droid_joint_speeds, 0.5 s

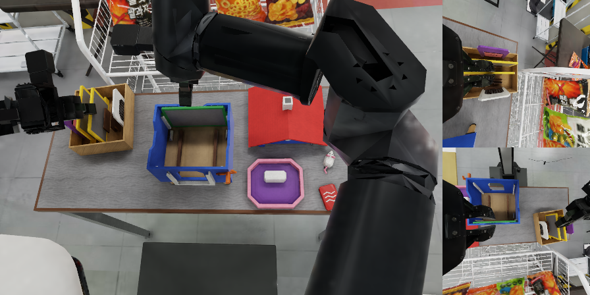R joints -94 -23 94 -87 -32 63 58, 517 -37 211, 1 20 -98, 100 -4 0, 18. L joints -50 47 -55 -89 112 41 57, 562 263 108, 47 4 -88, 8 -100 0, 6. Camera 135 -192 839, 37 11 -92, 0 -99 -12

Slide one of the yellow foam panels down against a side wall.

[0.06, -0.19, -0.10, -0.38, -0.03, 0.05, -0.26, 0.72, -0.05, 0.03, 0.04, -0.06, 0.12, 0.05, 0.12, 1.00]
